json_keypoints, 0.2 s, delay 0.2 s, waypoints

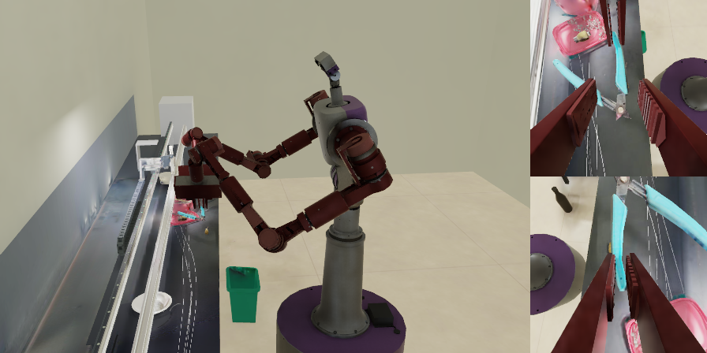R 578 0 100, -7 57 -82, 99 11 0, 8. L 573 90 140, 1 -57 -82, -100 -1 0, 35. Base. Camera 433 1739 848, -6 -94 -34, -100 6 0
{"right": {"points": [586.3, -68.5, 198.9, 564.4, -2.0, 100.5, 592.2, 1.1, 100.4]}, "left": {"points": [572.7, 158.3, 238.4, 546.0, 89.7, 139.8, 600.8, 90.0, 140.0]}, "base": [0.0, 0.0, 0.000]}

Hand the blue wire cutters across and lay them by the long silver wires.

{"right": {"points": [588.6, -59.9, 198.9, 570.9, 7.3, 100.6, 590.8, 9.5, 100.5]}, "left": {"points": [571.7, 158.1, 238.4, 546.3, 89.0, 139.9, 600.3, 90.2, 139.9]}, "base": [0.0, 0.0, 0.001]}
